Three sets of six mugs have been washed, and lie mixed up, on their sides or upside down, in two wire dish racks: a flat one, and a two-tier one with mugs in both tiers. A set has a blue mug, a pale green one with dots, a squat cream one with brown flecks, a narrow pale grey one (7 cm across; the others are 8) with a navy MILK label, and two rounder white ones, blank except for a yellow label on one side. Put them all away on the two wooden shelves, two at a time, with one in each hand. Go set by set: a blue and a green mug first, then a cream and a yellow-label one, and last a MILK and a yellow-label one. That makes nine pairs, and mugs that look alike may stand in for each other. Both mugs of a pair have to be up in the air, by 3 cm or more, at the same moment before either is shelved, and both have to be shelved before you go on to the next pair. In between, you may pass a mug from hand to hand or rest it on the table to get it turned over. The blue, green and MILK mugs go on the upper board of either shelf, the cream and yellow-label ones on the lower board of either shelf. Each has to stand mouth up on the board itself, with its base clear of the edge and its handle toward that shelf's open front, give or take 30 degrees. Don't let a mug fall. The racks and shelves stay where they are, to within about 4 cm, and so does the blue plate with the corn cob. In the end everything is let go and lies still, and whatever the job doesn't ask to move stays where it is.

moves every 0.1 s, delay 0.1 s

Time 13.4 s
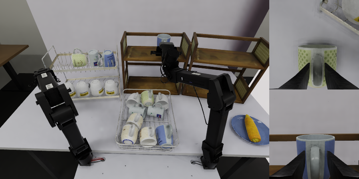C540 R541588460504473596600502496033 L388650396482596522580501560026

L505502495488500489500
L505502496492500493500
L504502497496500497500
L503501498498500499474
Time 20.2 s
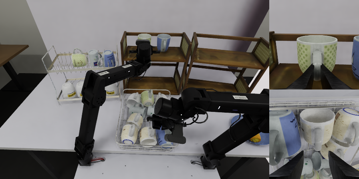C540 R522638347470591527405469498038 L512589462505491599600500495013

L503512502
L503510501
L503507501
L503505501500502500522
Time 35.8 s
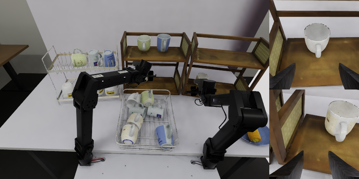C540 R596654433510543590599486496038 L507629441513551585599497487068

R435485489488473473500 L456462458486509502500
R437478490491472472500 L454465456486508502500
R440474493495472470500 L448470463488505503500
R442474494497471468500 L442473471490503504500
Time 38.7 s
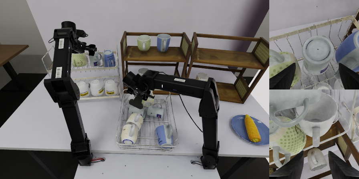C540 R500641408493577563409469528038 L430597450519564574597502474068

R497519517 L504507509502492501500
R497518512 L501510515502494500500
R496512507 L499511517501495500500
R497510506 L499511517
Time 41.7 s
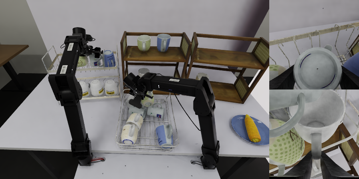C540 R500649416494577563410469529013 L434606461512563577598503482060

R502473509 L504482499
R505464509505503499490 L503475498
R505457508507503499490 L503476499504501500490
R504456507507503498490 L503478501505501500490
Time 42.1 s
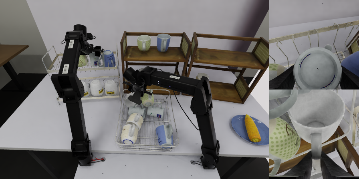C540 R498644416491581558409470529013 L434605461512568573598502482060

R509458509507512505490 L502469501508500500490
R515460512507522513490 L503459500512500501490
R520465518508531519490 L501447494516500501490
R522468522509536523490 L498442489518500501490
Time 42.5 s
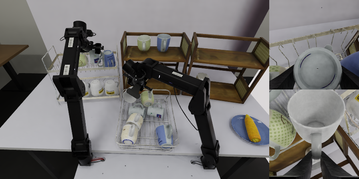C540 R498632416490581558417461540013 L435599460511566574598503482060

R524474524509540525490 L497445482517499500490
R524476524510541527490 L497450478516498500490
R523480525510541527490 L499462471512498498490
R521483525510541528490 L499470465510498497490
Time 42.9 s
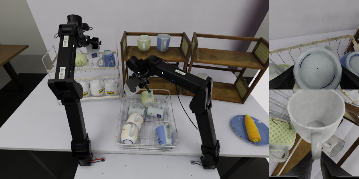C540 R504629421494578562457442569013 L434587453510558581599504485060

R519488525510541528490 L499477455509497496490
R517491525511541528490 L501480448510497496490
R514494525511541529490 L501483444512497497490
R511495525512540530490 L500485444514497498490
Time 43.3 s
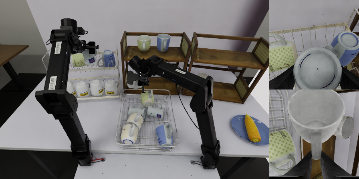C540 R509632426499576565512436576013 L434587434509557582599500490060

R506495525512539532490 L500487448517497499490
R502494525513538532490 L500488451519498500490
R497493525513537534490 L500489460519498501490
R494494524513536535490 L500489468519499502490
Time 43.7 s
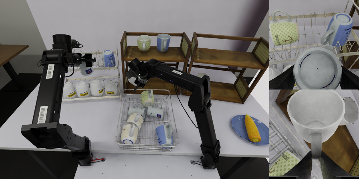C540 R507637431499574567564449558013 L433591412506549587600499494060

R489495522512535536490 L500487478516499502490
R484496520510533537490 L500485485514500502490
R483497517509529534490 L500481493513500502490
R485497516508526530490 L501480497511500502490
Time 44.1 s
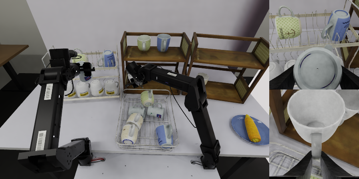C540 R501643434494571570595483526013 L433594404504541591600500495060

R494491515509518518490 L501478499510501501490
R503484514509511507490 L500478499509500501490
R507480513510508501490 L501478499509501501490
R508479513510507500490 L501478499509501501490
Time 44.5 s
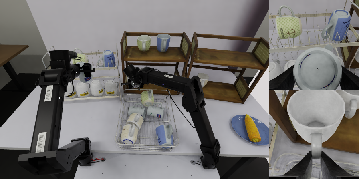C540 R496647435490571570599502512013 L433594404504540592600500496060

R508479513510506500490 L501481499508501501490
R508479513510506500490 L501488499505501501490
R508481511509506499490 L500496500
R508485508507505499490
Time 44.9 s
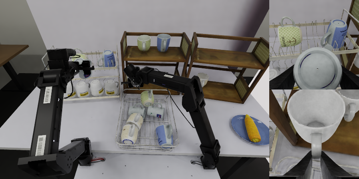C540 R496645437491568573599503510013 L433589403505534594600501495060

R506491505504504499490
R504496503
R503500501
R502502500
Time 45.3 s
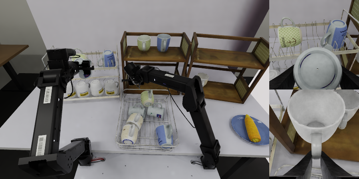C540 R497641438493564576600502507013 L433589403505533594600501495060

R501502500
R501502499
hold
hold
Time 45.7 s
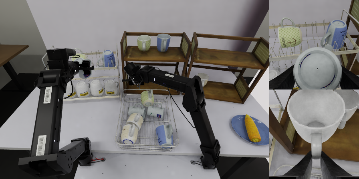C540 R498641438494564576600502506013 L433589403505533594600501495060

R497514509
R495527519
R494530522
R496524521
R495514518501498502490
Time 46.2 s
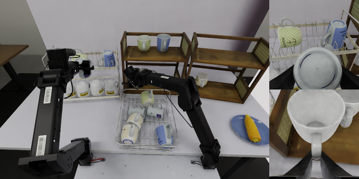C540 R498652444497565576600500505013 L433589403505533594600501495060

R493510514501497503490
R494508509500498502490
R494507506
R495507503
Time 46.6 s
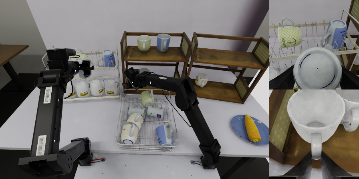C540 R497657449496565576600500505013 L433589403505533594600501495060

R496506502
R497503502
R497503501
R497502500500498501522
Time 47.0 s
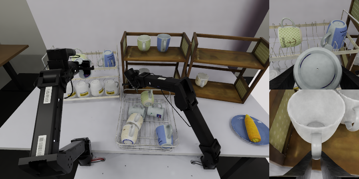C540 R497658450496564576600501505013 L433589403505533594600501495060

R497502500500498501522
R497503498498498501516
R498509496496497499500
R498509496496497499500
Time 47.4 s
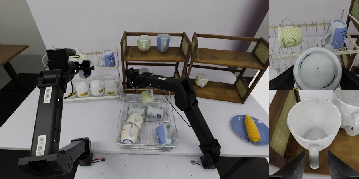C540 R497656451495562578600502505033 L433589403505533594600501495060

R499507497498498500500
R499505498
R500502499
hold
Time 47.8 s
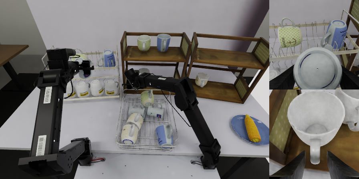C540 R496658450494564576600502506034 L433589403505533594600501495060

hold
hold
R500491490
R501483479
R501473469500501501505
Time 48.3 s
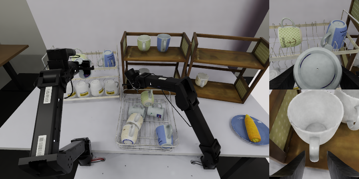C540 R497657448493565576600502507034 L433589403505533594600501495060

R503470465500502502505
R513458471499506514500
R521447479498510525500
R527440487496513536500 L511499507499506502490
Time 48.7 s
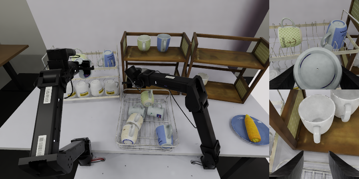C540 R498642435488564576599513505038 L433589403505533594600501495060

R528443489495514541500 L521498513497513504490
R527451487493513544500 L537499521495523506490
R525453487492511545500 L548501523494530507490
R523455485490509545500 L559503520495536508490
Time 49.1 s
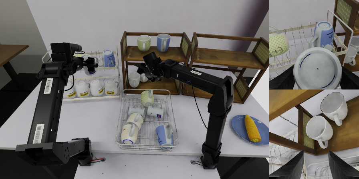C540 R510620431469556577578561486038 L443587410521537591597506475060

R523457484489508545500 L565503516496540508490
R522462481486507544500 L567500505499541507490
R521464479485505544500 L568498497501542505490
R520468475482503544500 L566497495504542505490
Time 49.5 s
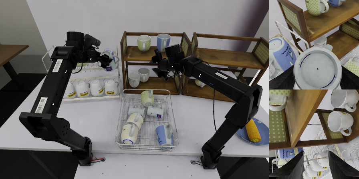C540 R521603425449543574531590469038 L467587416558542569572513431060

R519471473480501543500 L565498498507541504490
R517475469478498542500 L563500497509540503490
R516479467476496541500 L563501494510540501490
R514484466475494538500 L557502489510537499490
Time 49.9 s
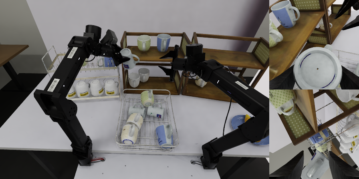C540 R529594416433529569487586450038 L489585416582541541534524409060

R512487465475492534500 L550504486509533497490
R508491471479492526500 L537504486506526497490
R505493477483493519500 L528504488503520497490
R502496487490496510500 L514504490500511498490
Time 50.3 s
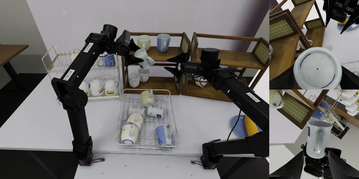C540 R535590403418515556459553426038 L509585414593534509495540408060

R500497493496498505500 L506504492497506499490
R500498497 L501503494496504499490
R500498497 L501503494496503499490
R500498497 L501504494495503499490
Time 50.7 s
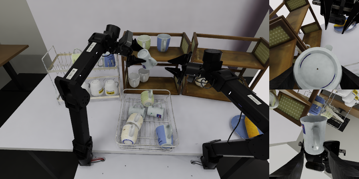C540 R535589401416513553458546422038 L511585413594533505490542410060

R500499498 L501505495495502500490
L501503495496502500490
L501503497497501500490
L501501498
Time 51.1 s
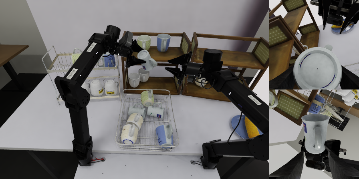C540 R535589401416512552458546422038 L511586412594533503489539409060

hold
hold
hold
R495502498501503500500
R490503496503506501500
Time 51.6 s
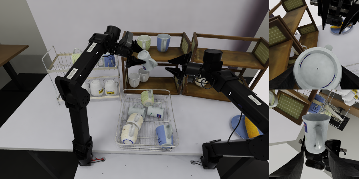C540 R535589401416512552458546422038 L511586412594533502488538408060

R483502505503507502500
R478501514503507503500
R479502518502505502500
R481501518
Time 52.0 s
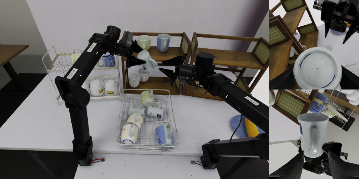C540 R527591402418509557453547426038 L511586412594533502488538408060

R486499514
R489497509
R495496505
R498496503
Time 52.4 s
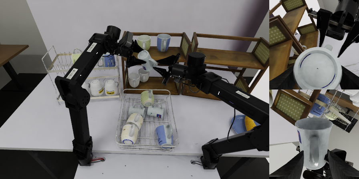C540 R522592406419509558452547426038 L511586412594533502488538408060

R500496502500501500462
R500497501500500500462
R500499501500500500478
R500500501500501500488
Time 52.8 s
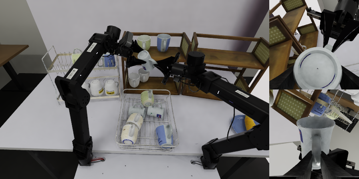C540 R522591407419508559451547427013 L511586412594533502488538408060

R500500501500501500488
R500500500500500500488
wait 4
L500500501500500500517
L500500501500500500517
L500501501500500500514
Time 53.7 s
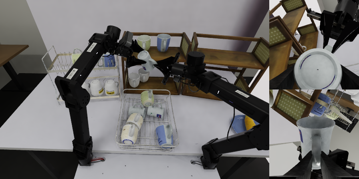C540 R521592407420510559451546426013 L511585411595532501488539409068

R500492500503500502490 L499507503
R500488499504500502490 L499507503499498502500
R500490499503500502490 L499505503
R500494500 L499502502
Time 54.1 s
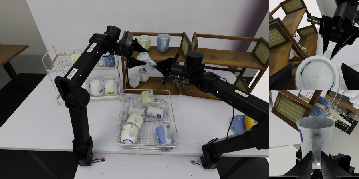C540 R521593407420510559451546426013 L511585411595532501488539409076

R500496500 L499501501
R500497500
L491498500
L482495500
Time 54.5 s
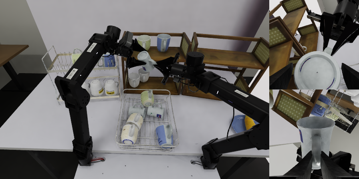C540 R521592407420509559451547427013 L511586412594533502488539408076

L475491498
L475490495
R505498507511504491490 L477493496499502500507
R509495513521508483490 L480495497498501500507
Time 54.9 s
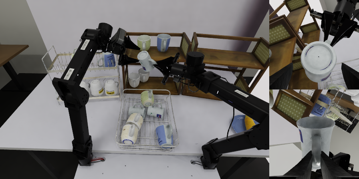C540 R521592408420509559451549428013 L502582412594533504490539409078

R514495518528512475490 L474501508495493501500
R515496519530513471490 L467505519493485502500
R516498519529513468490 L457509531491475502500
R517497518528513466490 L451511538490469502500
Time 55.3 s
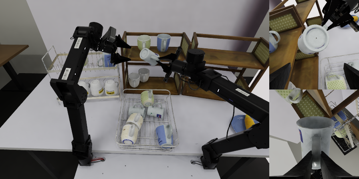C540 R526589413432508573463582456013 L490583417592536514502533406083

R518497517527513464490 L444506541491464499500
R519497517525513463490 L440501540493462497500
R520498516523513462490 L441499538496463494500
R521498515521513461490 L445501536497466492500
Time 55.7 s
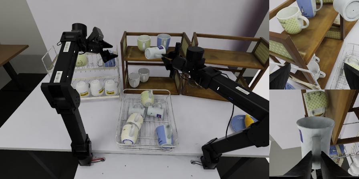C540 R532587419448508585499599490013 L468586432577539550545523414083

R521498514519512459490 L457515534495472491500
R521497513517512458490 L467526531493476491500
R522496512515513457490 L478527524494482493500
R523495510513513457490 L483521518496486495500
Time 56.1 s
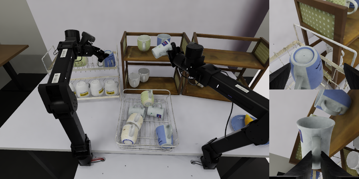C540 R539585424466508594547588509013 L453594444559539571574510433083

R523496509510513456490 L491508510499493497500
R523496508508513456490 L496500505501497499500
R523499507505513455490 L499497502
R523501506503513455490 L499498502
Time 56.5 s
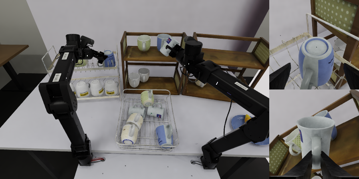C540 R547582428486508599586551508013 L450598447554539575580505440083

R521501504501512459490 L500498501
R519500503499510463490
R512501501498506477490
R505502500498503490490
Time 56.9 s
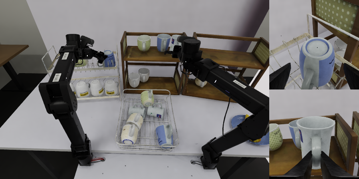C540 R554580429503508600600507497013 L450598447553539575580505440083

R501504501499501496490
R501504501
R501504501
R501505500
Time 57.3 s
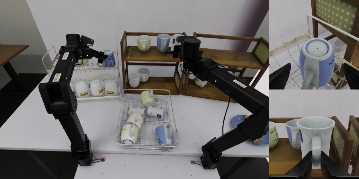C540 R554580429504508600600502495013 L450598447553538575580506440083

R501504500
R501503500
R501502500
hold
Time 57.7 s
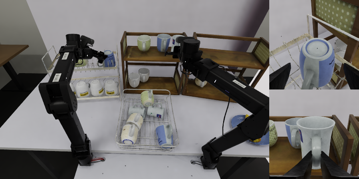C540 R555581429505508600600500495013 L450598447553538575580506440083

hold
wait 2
R500508513499501500490
R500515525
R499516530500501501490
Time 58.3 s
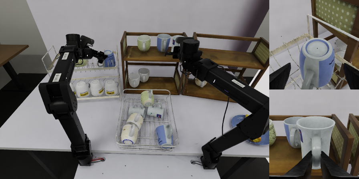C540 R555583432506509599600500494013 L450598447553538575580506440083

R498512527
R498506521
R499505516
R499504510
